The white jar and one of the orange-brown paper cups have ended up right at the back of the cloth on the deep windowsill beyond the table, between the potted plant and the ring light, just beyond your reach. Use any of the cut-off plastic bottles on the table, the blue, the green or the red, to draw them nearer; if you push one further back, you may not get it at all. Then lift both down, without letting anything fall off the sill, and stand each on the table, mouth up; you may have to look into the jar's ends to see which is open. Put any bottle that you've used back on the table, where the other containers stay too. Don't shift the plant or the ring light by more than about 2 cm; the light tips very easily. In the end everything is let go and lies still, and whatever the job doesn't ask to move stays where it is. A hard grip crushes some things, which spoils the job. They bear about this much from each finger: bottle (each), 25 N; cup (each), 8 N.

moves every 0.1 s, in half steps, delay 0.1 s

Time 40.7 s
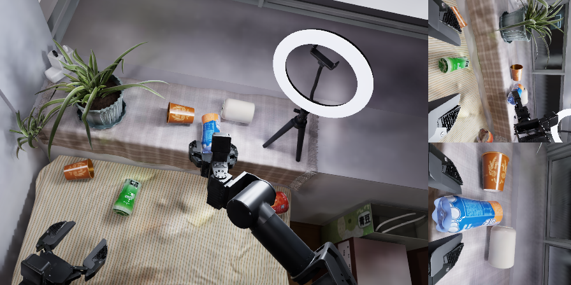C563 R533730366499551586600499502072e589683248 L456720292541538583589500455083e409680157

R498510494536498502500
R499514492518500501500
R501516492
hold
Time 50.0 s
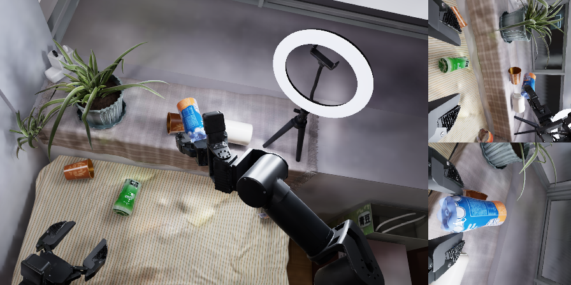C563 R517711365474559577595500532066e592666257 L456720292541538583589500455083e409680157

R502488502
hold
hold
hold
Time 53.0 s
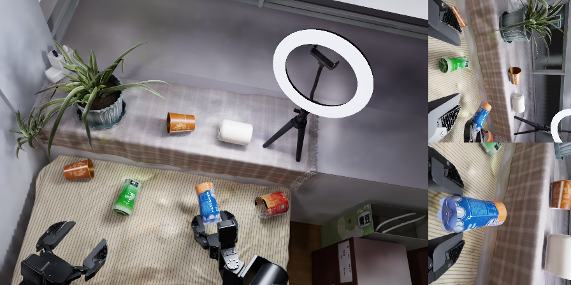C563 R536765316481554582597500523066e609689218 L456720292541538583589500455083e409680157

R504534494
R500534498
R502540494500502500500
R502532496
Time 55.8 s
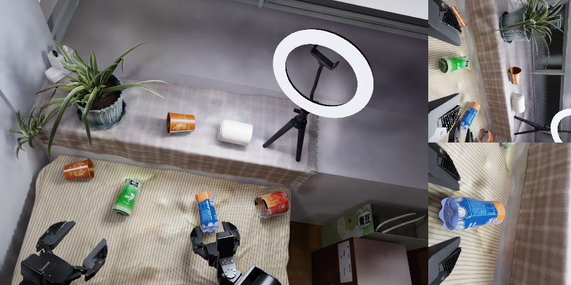C563 R539778311483554582598499521082e605693215 L456720292541538583589500455083e409680157

R500412466
R495392490
R496384502
R494378506
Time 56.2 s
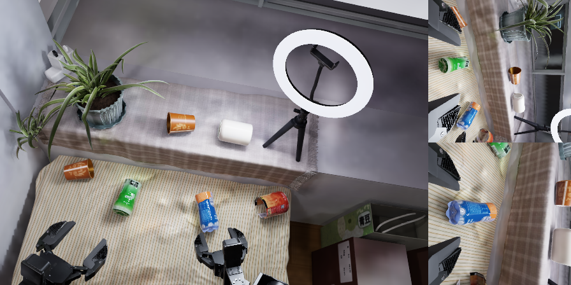C563 R540761304483556581598500521082e616684212 L456720292541538583589500455083e409680157

R496380504
R496380504
R496380504
R496378506
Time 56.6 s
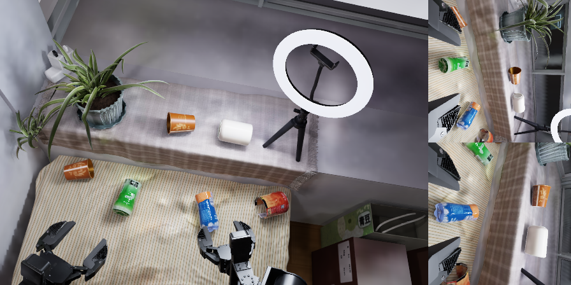C563 R540739304482556581598500521082e623674213 L456720292541538583589500455083e409680157

R498380506
R498378506
R498378504
R498422506
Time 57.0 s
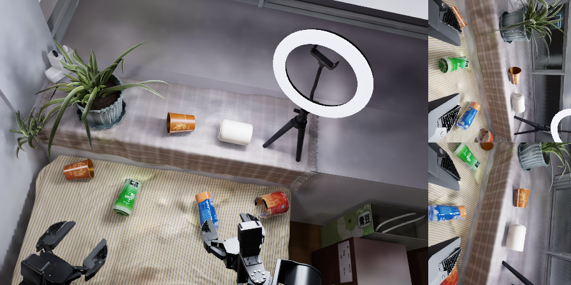C563 R540716304482556581598500521082e627666214 L456720292541538583589500455083e409680157

R500468506
hold
hold
hold
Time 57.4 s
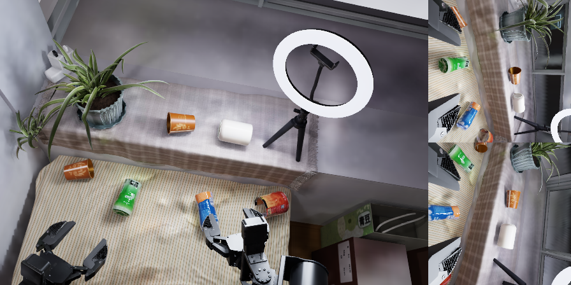C563 R540710305482554582598500522082e628662215 L456720292541538583589500455083e409680157

R498498502e500500502
R493494510504496500500e498502506
R486488525508492499500e495506508
R480484535512490499500e493510514
R475478548518488499500e489512519
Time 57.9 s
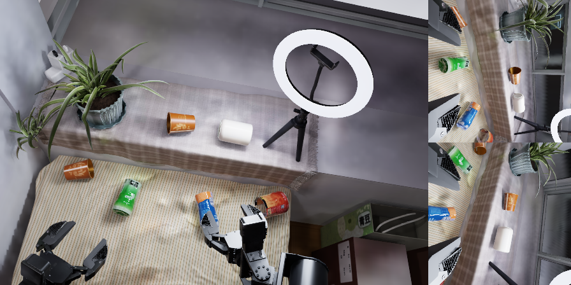C563 R538708308479551583597499526082e627663217 L456720292541538583589500455083e409680157

R469476554520484499500e487514521
R466476558520480497500e484516525
R464472564524480492500e482518529
R460470569525478490500e478518533
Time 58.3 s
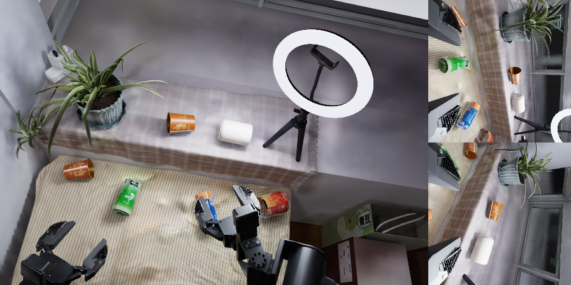C563 R531703319468539586592492538082e624666221 L456720292541538583589500455083e409680157

R458476569523474488500e476518536
R460480571523474484500e472518536
R462484571523476481500e469518540
R464492568521476477500e467516542
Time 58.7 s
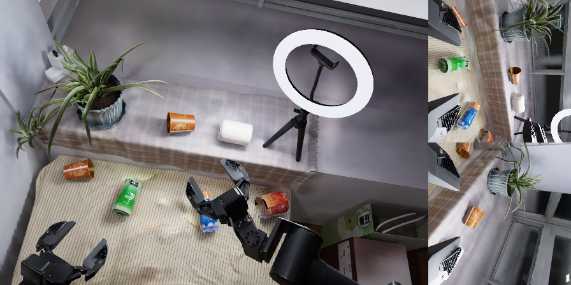C563 R522698332455528585582475552082e619670228 L456720292541538583589500455083e409680157

R470502568518476471500e465514542
R476510570514476467500e461514543
R482518569510478465500e459512543
R493524571508484463500e457510543
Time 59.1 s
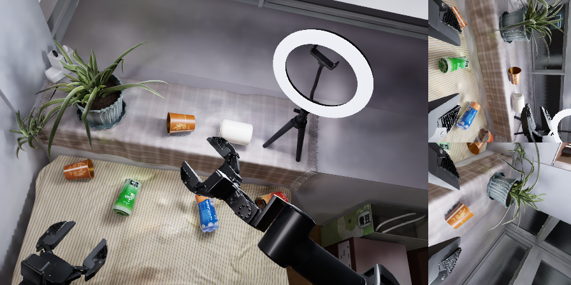C563 R515699345445529578562452562082e611673236 L456720292541538583589500455083e409680157

R502532570504486462500e455508543
R512536567499488460500e453504543
R526538566497494458500e453502541
R532538562493496458500e448500539
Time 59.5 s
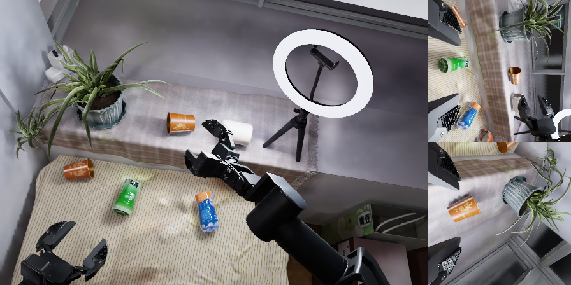C563 R515707358447544573538436566082e602674245 L456720292541538583589500455083e409680157

R540538556489500461500e448498537
R549534549488504463500e448496535
R553530541484508463500e448494533
R556524532484510465500e448492533
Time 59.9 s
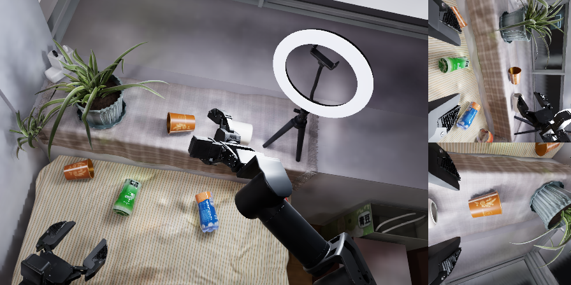C563 R524715368463564568518433572082e592674252 L456720292541538583589500455083e409680157

R556516524484512467500e450490529
R557514516482514469500e452490527
R549506509482514473500e452488525
R548502501482516477500e455488521
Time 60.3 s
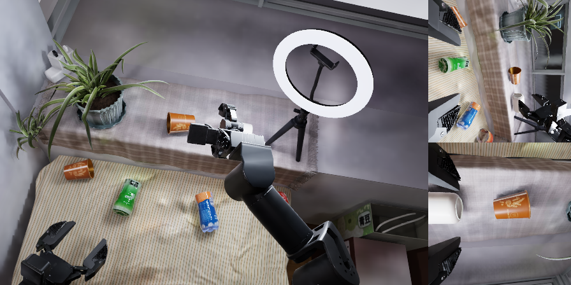C563 R536719372486578561509440579082e582673258 L456720292541538583589500455083e409680157

R544498495483516479500e459490519
R536496492485516483500e461490517
R529494490487514485500e465490512
R525494488489514487500e471490510
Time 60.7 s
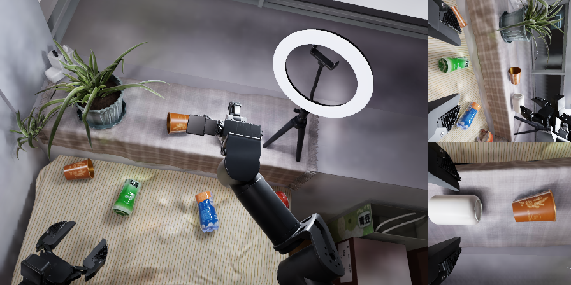C563 R544719371505585552509448585082e574671262 L456720292541538583589500455083e409680157

R519492489491512491500e475490510
R513492491494508492500e480492507
R510494493494506494500e484494505
R506496496496504496500e488496503
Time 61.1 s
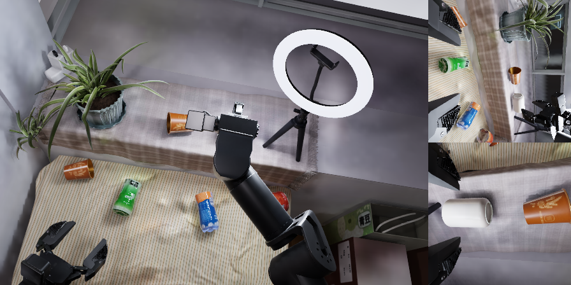C563 R548717368515588546512453587082e569669263 L456720292541538583589500455083e409680157

Re496498502
hold
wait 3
R503526514
R508548524500498502500
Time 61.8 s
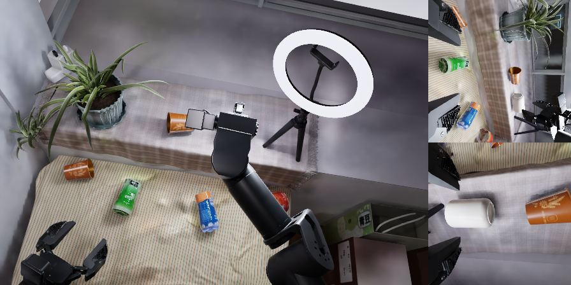C563 R549718369516588545512453588082e568669264 L456720292541538583589500455083e409680157

R511554521
R511538513
R505530512
R505524514e494488506
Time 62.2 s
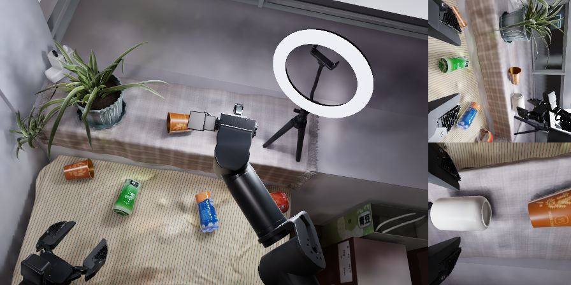C563 R550726373515588545512454588082e564668264 L456720292541538583589500455083e409680157

R505522510e496488506
R508508507
R502510506
R501512508
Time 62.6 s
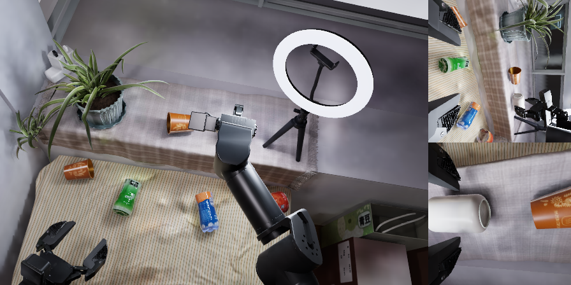C563 R551730374515588544512454588082e562666265 L456720292541538583589500455083e409680157

R503512508
R504512506e498492502
R502512506e496492504
R506508508
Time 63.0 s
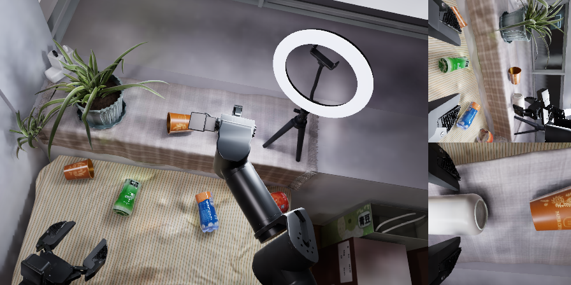C563 R551733376514588544513454588082e559665266 L456720292541538583589500455083e409680157

R502506504
hold
Re508502499
Re510502499
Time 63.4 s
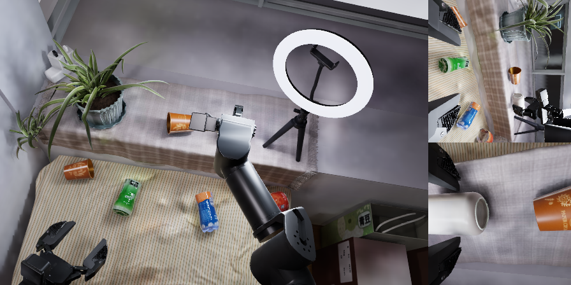C563 R552734376515588544512454588082e558664266 L456720292541538583589500455083e409680157

hold
hold
hold
R500498500502498500494
R500500500500498500494
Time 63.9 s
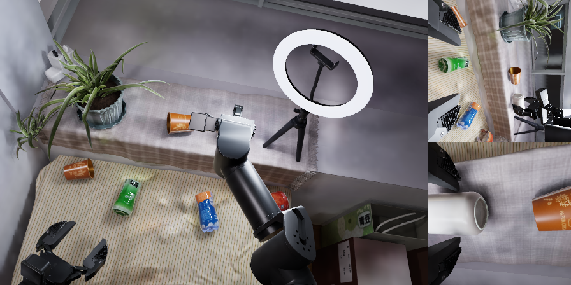C563 R552733377515588545512453588082e558664266 L456720292541538583589500455083e409680157

R498504498500500500494
R496502498500500500488
R496498500500500500490
R500502498500500500492
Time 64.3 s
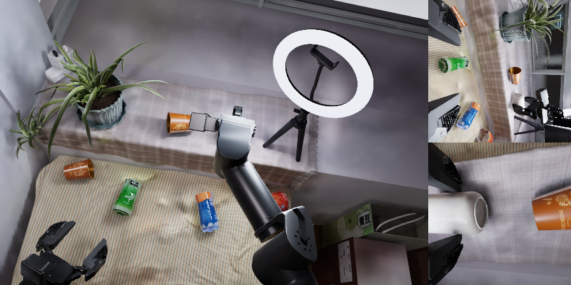C563 R552733377515588545512453588073e559664266 L456720292541538583589500455083e409680157

R500502498500500500495
R502502498500500500495
R502502500500500500495
R502500500500500500505
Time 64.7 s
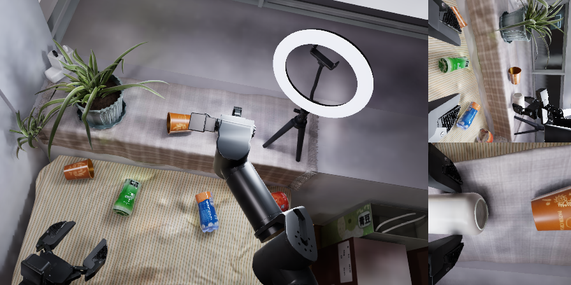C563 R551733376515588545512453587072e560664266 L456720292541538583589500455083e409680157

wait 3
R500476496
R500450494
R494458502
R492478506
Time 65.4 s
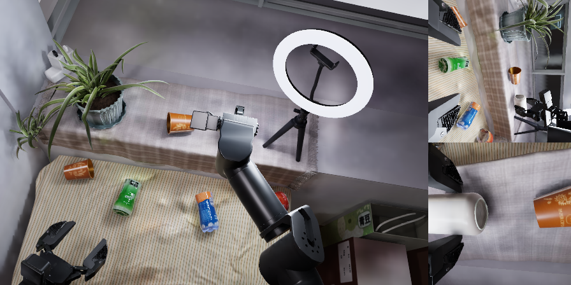C563 R552729375515588544512454588072e563664266 L456720292541538583589500455083e409680157

R496496502
R498496502
R498496502
R498496502
R498496502
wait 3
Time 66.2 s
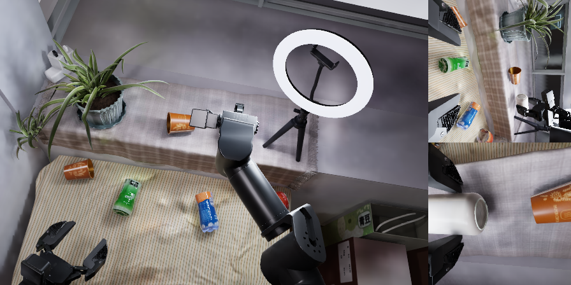C563 R552727376515588545512453588072e564664266 L456720292541538583589500455083e409680157

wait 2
R486492475503502514500
R473484448508504526500
R475488454507504522500
R465488452508502524500
